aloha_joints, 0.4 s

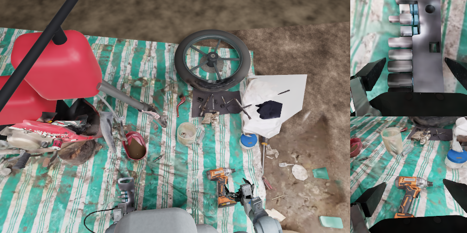R joints -119 54 43 114 31 -5 -10, 295 -331 220, 78 20 -60, 24 -97 -2, 101. L joints 99 -71 -19 -101 -27 32 -19, 229 242 23, 44 4 -90, 4 -100 -2, 101. Camera 58 -44 1485, 44 -2 -90, -8 -100 -2
[1.727, -1.245, -0.328, -1.755, -0.472, 0.551, -0.335, 1.00, -2.084, 0.949, 0.752, 1.983, 0.536, -0.083, -0.167, 1.00]

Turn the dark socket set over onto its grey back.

[1.700, -1.207, -0.279, -1.713, -0.523, 0.508, -0.367, 1.00, -2.084, 0.949, 0.752, 1.983, 0.536, -0.083, -0.167, 1.00]
